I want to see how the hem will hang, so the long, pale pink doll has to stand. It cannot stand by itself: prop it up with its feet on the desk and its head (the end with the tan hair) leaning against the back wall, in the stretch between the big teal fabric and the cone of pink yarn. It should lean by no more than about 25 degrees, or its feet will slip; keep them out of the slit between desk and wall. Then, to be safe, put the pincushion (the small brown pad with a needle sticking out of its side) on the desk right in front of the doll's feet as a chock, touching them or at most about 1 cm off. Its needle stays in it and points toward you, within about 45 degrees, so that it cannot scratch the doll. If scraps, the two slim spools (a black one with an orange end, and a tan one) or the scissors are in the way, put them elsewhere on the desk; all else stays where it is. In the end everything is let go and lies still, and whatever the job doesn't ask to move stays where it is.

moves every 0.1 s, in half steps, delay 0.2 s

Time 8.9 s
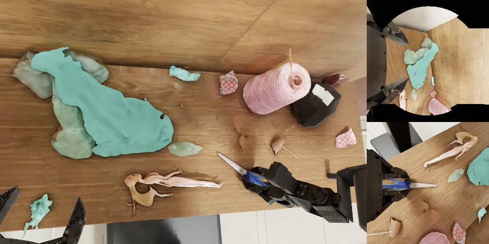C574 R594674236475596516555500583033e673580194 L467631239520560577598496478108e483589112

R494448504500500498508
R459438505500492498500
R429440504500486496500
R391456505500480496500
R377476508498476494500
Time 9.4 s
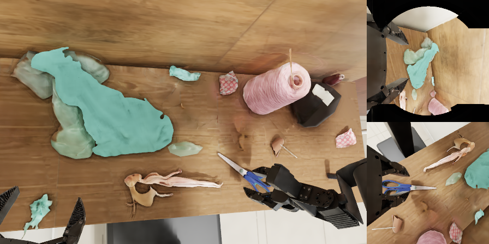C574 R588664233479597512552501586053e665583203 L467631239520560577598496478108e483589112

R367486501491468483500e357510659
R375490504490462471500e329458683
R396490516495458461500
R412492517497458458500
R436494519501468466500
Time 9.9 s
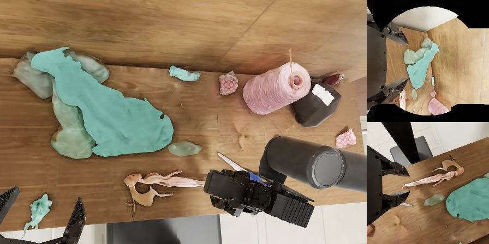C574 R558661231495600498527503596053e633588232 L467631239520560577598496478108e483589112

R456494519502478474500e372422544
R479496512503490486500e434446523
R493494517506494496500
R504498506
hold
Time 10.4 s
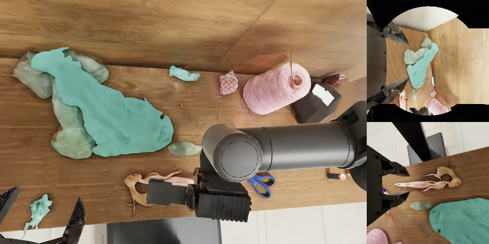C574 R548660233514599499511500599053e604575246 L467631239520560577598496478108e483589112

hold
hold
R502514502
R506532500
R508542495500502500500
R508542495e502506498
